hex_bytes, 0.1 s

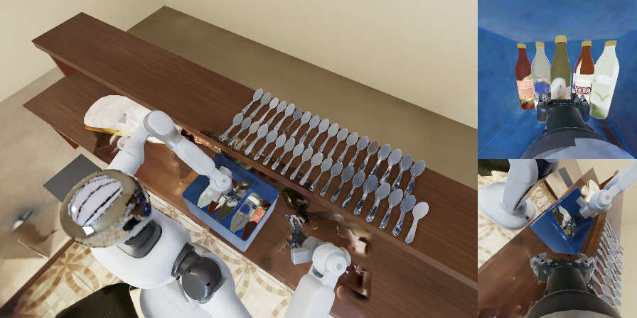R 198 1043 289, -29 76 58, -7 -62 78, 101. L -18 1278 504, 21 97 6, -81 14 57, 62. Camera 1373, 0 86 51, 100 0 0

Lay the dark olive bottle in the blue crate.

800800800800800800000820806884800800800CBE
